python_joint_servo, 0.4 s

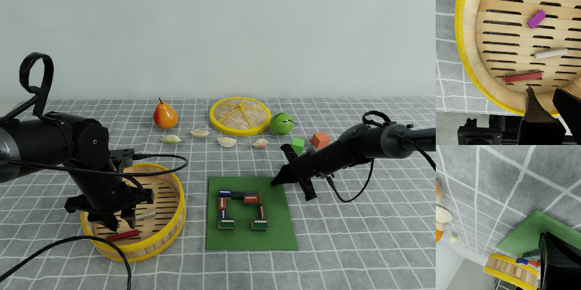R joints 6 117 -66 53 46 33, 382 -130 19, 10 60 -79, -89 -30 -34, 0. L joints -20 85 -54 -2 62 -26, 242 210 83, -3 -2 -100, 11 -99 2, 30. Camera 4 27 507, 73 -1 -68, -1 -100 0
right.servo_j([0.098, 2.040, -1.154, 0.922, 0.804, 0.575])
right.gripper.move(0.000)
left.servo_j([-0.342, 1.484, -0.946, -0.033, 1.082, -0.454])
left.gripper.move(0.030)

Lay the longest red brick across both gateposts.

right.servo_j([0.098, 2.042, -1.154, 0.911, 0.805, 0.580])
left.servo_j([-0.306, 1.480, -0.894, -0.010, 1.023, -0.527])
